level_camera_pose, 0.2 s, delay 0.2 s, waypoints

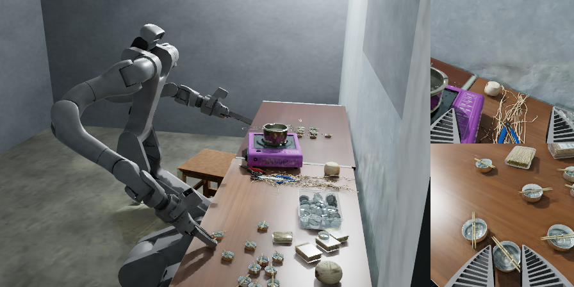R -17 841 1329, 62 74 25, 35 1 -94, 35. L 162 621 1994, 92 34 -18, -7 -32 -94, 119. Base. Camera 866, 0 34 94, 100 0 0
R496710582562574525535501406035 L540655748592534482493468406119 B500500500

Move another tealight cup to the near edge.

R496711582562574525535501406053
